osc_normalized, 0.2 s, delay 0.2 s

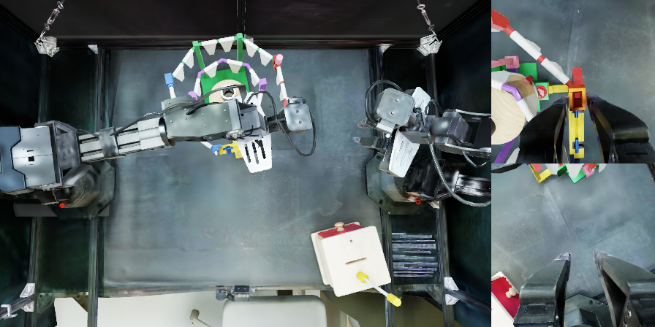R 90 -240 300, 21 48 -85, 92 -39 1, 24. L 87 -40 227, 1 -29 -96, -98 -20 5, 18. Camera -20 6 857, 9 -2 -100, -1 -100 2

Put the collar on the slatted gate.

[0.000, 0.000, 0.000, 0.000, 0.000, 0.000, 0.24, -0.001, 0.003, -0.010, 0.000, 0.000, 0.000, 0.04]
